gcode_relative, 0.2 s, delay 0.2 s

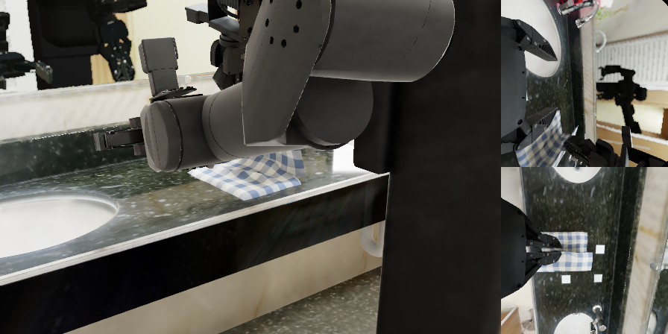R 307 -13 126, 21 -16 -96, 1 -99 17, 9. L 263 220 138, 95 -15 -27, -15 -99 2, 108. Camera -564 588 380, 77 -55 -32, -58 -81 0

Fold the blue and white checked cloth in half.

T1 G91 G1 X0.7 Y13.1 Z-25.0 A-0.2 B-0.2 C0.1 S5.3
